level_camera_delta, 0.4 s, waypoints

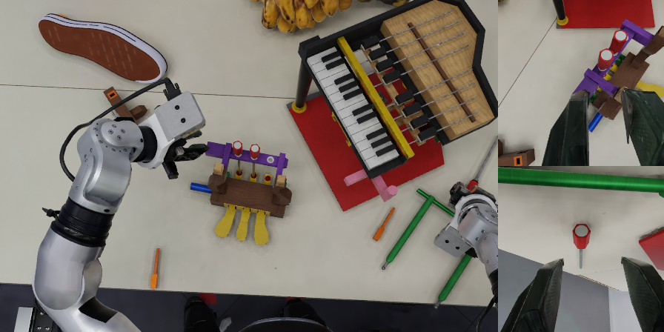R 406 883 234, 31 80 51, -85 -1 53, 45. L -73 713 272, 63 72 30, 43 0 -90, 23. Camera 933, 0 95 31, 100 0 0

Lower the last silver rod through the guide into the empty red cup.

R508497500501502498501 L500500500500500500499
